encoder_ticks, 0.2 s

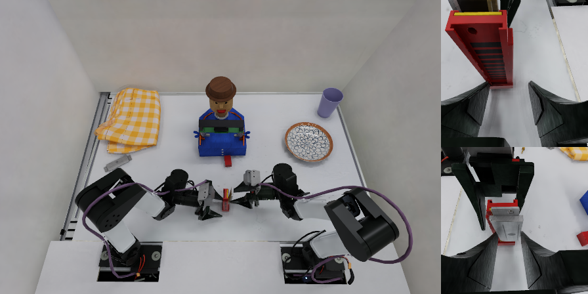R joints 30 81 16 46 -57 -19, 186 -41 86, 3 98 -18, 100 -2 2, 33. L joints -40 98 19 53 50 20, 167 5 36, -5 -96 -28, -100 5 2, 61. Camera -139 -17 935, 53 2 -85, 1 -100 -2
2389,2974,2231,2567,1404,1830,33,1592,3159,2262,2655,2621,2271,61

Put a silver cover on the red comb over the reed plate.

2397,2980,2203,2605,1433,1855,0,1576,3190,2295,2692,2593,2244,62
